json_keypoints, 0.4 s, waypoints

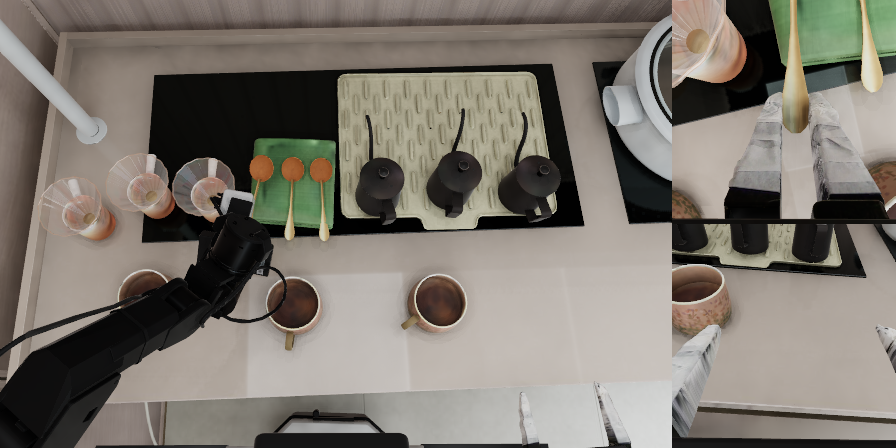R 130 -322 136, 98 7 -17, 7 -100 4, 101. L 378 132 86, 66 -6 -75, -18 -98 -8, 17. Camera 154 -1 853, 30 -1 -95, 0 -100 1
{"right": {"points": [11.9, -329.7, 156.6, 125.3, -261.4, 133.4, 134.3, -382.0, 137.8]}, "left": {"points": [298.6, 139.2, 176.3, 374.4, 113.8, 84.9, 381.1, 149.8, 87.9]}}

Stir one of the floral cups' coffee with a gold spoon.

{"left": {"points": [291.3, 150.7, 245.0, 352.0, 140.5, 141.5, 359.3, 158.5, 145.9]}}
